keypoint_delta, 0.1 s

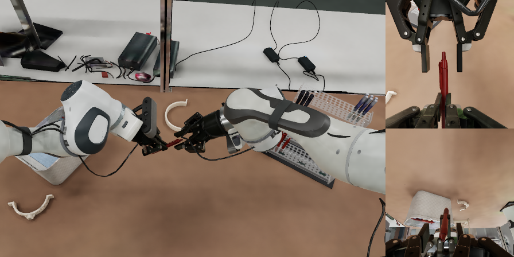R 26 803 506, -77 64 -5, 6 -1 -100, 44. L -22 831 502, 64 77 4, 6 0 -100, 9. Camera 1097, 7 82 57, 100 -9 0

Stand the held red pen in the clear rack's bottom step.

R505496496502501500502501500 L499503499498500508499500491
